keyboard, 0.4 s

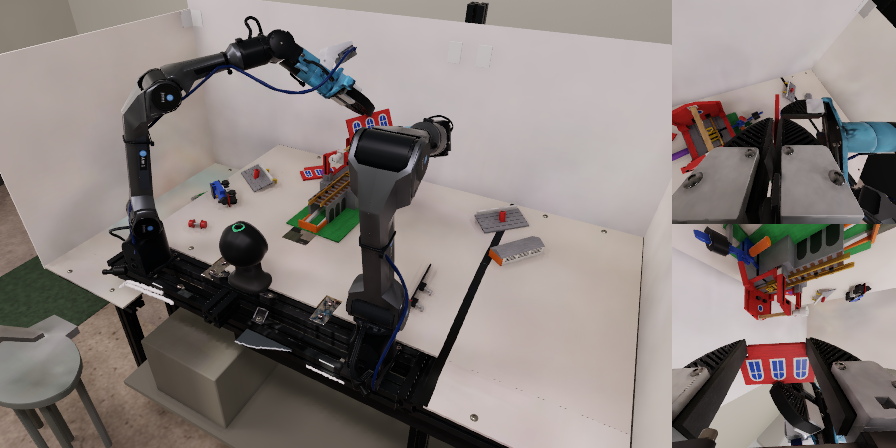R 90 470 1002, -35 43 83, -91 7 -42, 78. L 70 403 1036, 80 59 7, 37 -40 -84, 5. Camera 840, 0 57 82, 100 0 0

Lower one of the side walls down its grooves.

R> r1 z13 L> r1 x5
